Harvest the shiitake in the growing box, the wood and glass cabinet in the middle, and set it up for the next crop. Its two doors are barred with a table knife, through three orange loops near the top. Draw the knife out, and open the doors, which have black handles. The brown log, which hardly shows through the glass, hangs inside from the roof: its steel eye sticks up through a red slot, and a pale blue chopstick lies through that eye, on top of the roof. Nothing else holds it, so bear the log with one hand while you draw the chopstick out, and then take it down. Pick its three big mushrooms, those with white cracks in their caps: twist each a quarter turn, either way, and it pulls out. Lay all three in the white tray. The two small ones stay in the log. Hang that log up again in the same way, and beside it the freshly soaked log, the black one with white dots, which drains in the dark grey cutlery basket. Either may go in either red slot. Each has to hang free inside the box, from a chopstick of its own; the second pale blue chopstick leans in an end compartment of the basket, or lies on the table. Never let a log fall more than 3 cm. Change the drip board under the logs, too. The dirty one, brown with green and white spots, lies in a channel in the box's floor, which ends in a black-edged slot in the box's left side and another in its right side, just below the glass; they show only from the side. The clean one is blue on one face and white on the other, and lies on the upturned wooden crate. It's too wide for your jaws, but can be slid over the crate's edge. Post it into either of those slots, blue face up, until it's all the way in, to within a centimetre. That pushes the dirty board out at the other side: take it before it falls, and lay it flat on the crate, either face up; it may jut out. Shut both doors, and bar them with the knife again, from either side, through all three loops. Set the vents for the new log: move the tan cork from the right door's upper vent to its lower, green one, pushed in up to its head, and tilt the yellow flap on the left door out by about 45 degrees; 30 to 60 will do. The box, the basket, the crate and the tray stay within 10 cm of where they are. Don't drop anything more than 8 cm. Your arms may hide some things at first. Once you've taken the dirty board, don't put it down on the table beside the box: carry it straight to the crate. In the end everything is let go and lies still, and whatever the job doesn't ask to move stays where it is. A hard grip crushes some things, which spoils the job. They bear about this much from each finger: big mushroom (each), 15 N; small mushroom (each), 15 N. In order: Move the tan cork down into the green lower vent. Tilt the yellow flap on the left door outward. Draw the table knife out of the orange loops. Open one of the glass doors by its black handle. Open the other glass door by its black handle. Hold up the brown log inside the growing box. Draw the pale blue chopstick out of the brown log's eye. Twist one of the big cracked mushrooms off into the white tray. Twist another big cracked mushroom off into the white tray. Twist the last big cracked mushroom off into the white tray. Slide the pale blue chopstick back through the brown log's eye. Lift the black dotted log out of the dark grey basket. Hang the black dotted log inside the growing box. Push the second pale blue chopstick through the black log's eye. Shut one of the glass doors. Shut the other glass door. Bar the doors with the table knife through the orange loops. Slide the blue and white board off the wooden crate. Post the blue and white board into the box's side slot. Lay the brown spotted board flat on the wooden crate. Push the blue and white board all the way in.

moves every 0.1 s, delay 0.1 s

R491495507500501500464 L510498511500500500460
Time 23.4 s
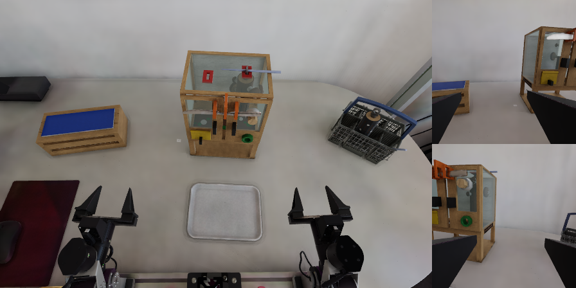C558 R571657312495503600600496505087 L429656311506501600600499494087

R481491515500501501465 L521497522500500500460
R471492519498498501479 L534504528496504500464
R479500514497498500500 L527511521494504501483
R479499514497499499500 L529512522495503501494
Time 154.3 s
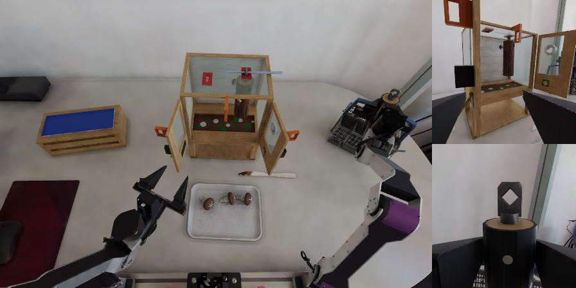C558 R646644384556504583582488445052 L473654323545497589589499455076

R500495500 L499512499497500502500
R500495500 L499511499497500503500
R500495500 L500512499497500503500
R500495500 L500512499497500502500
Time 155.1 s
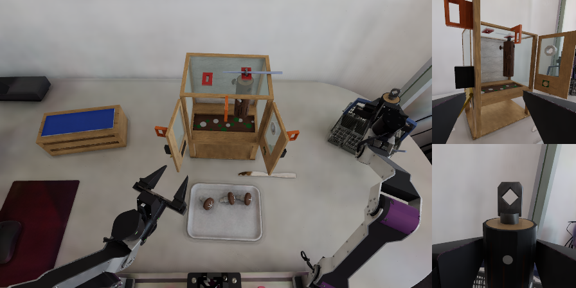C558 R646644384556503583582488444052 L473654323545496589589499455076

R500498500 L499512499497500503500
L499512499497500502500
L500512499496500502500
L500512500496500503500
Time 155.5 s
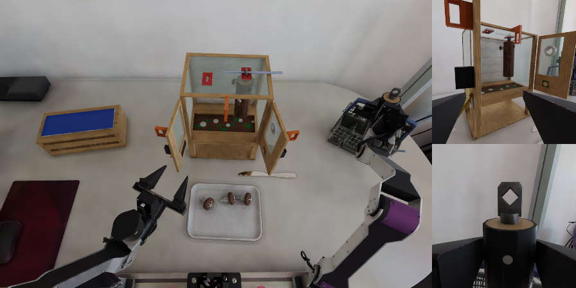C558 R646643384556502583582488444052 L473654323545496589589499455076

L500512500497500503500
L499512499497500503500
L499512499496500503500
R495486495500499500490 L509513498496502503511
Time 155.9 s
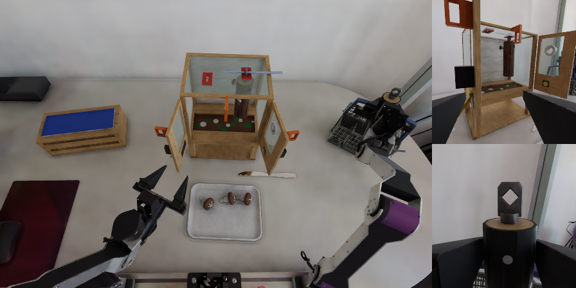C558 R646643384556502583582488444052 L473654323545496589589499455076

R490473491 L520514497496504503511
R488469489501499500490 L522514497496504503506
R479480486501496500490 L520515498496504503500
R471497481499493501490 L520514498496504503500
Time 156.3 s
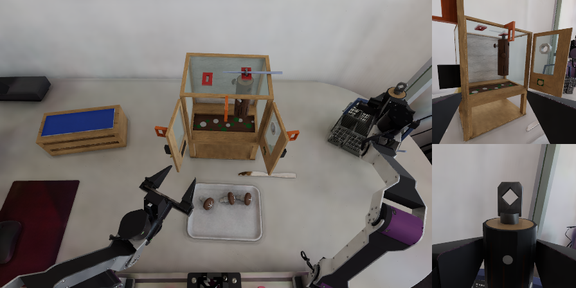C558 R643633381555501583583489445052 L478655322548497588588499452087

R466505479498492501490 L521515497496504504500
R476505485498495501490 L515513497496503503500
R476501485499495501490 L515513498497503503500
R471501482500494501490 L517514498497503503500
